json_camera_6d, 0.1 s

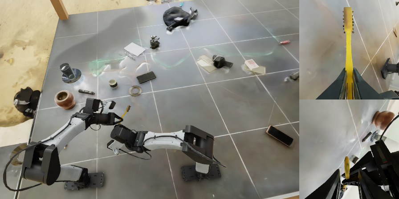R -171 158 870, -52 -20 83, -65 -53 -54, 30. L -167 115 907, 74 13 66, 67 -13 -73, 10. Camera 1047, -2 -54 -84
{"right": {"position": [-0.171, 0.158, 0.870], "rotation": [-0.552, 0.821, -0.144, -0.654, -0.534, -0.537], "gripper": 0.030}, "left": {"position": [-0.167, 0.115, 0.907], "rotation": [0.015, -0.983, 0.185, 0.669, -0.128, -0.732], "gripper": 0.010}}

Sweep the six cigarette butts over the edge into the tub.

{"right": {"position": [-0.171, 0.158, 0.869], "rotation": [-0.552, 0.821, -0.144, -0.654, -0.534, -0.537], "gripper": 0.030}, "left": {"position": [-0.165, 0.112, 0.902], "rotation": [0.009, -0.984, 0.180, 0.655, -0.130, -0.745], "gripper": 0.000}}
